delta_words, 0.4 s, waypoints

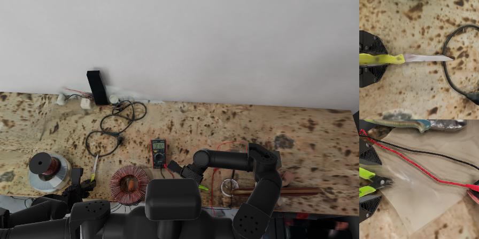R 62 1262 270, -1 100 1, 54 0 84, 53. L -465 1261 281, 3 86 51, 100 0 -5, 19. Camera 1282, 0 89 47, 100 -1 0

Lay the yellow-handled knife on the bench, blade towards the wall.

R down 10 near 2 tipright 1 close 53 L down 9 near 2 tipaway 0 open 12
